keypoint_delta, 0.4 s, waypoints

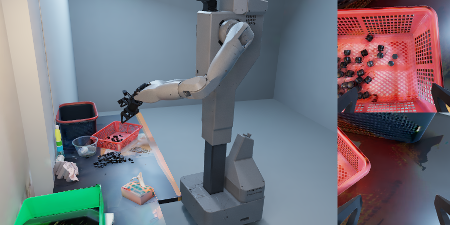R -323 745 2118, -75 63 -21, -38 -15 91, 89. L -279 747 1917, -48 85 21, 40 0 91, 89. Base. Camera 884, 0 34 94, 100 0 0

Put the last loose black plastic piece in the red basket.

done
